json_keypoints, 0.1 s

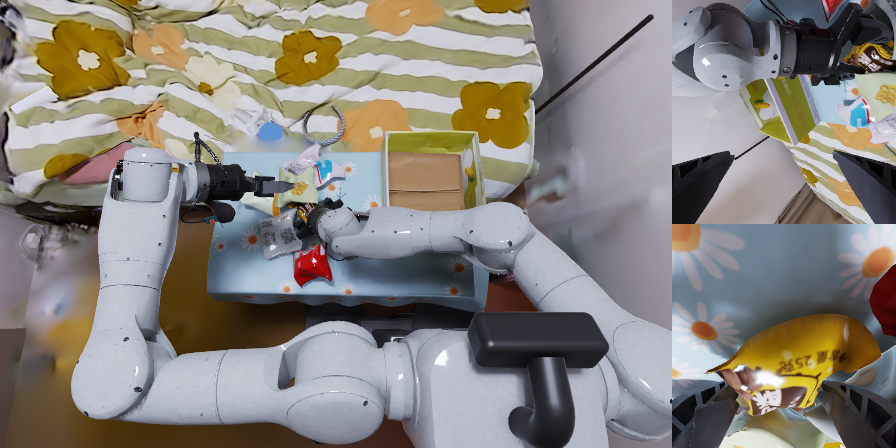R 367 284 33, 41 40 -82, -65 76 4, 61. L 357 326 296, 20 -79 -58, 37 61 -70, 78. Camera 80 203 1061, 24 0 -97, 1 -100 0
{"right": {"points": [318.2, 235.9, 131.7, 394.0, 252.9, 31.6, 340.9, 314.6, 35.0]}, "left": {"points": [332.7, 420.4, 366.2, 374.9, 355.8, 262.0, 338.3, 295.8, 330.8]}}

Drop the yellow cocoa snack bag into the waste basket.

{"right": {"points": [318.7, 235.9, 131.9, 391.1, 256.6, 31.8, 344.4, 310.8, 34.8]}, "left": {"points": [332.8, 420.3, 366.4, 375.0, 355.7, 262.1, 338.4, 295.6, 331.0]}}
